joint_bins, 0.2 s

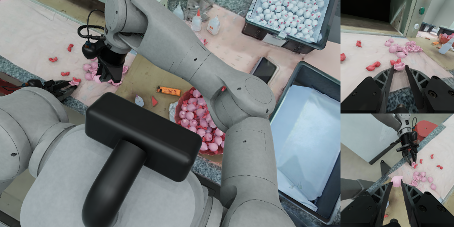R joints -28 -102 11 -73 1 34 82, 209 269 176, -42 32 -85, 69 72 -8, 25. L joints 139 -65 -125 -75 -35 -14 -65, 175 422 12, 81 -41 -41, -35 -91 23, 30. Camera 46 -49 875, 22 11 -97, 45 -89 0

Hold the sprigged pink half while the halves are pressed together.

128 128 128 128 128 128 128 57 128 128 128 128 128 128 128 75
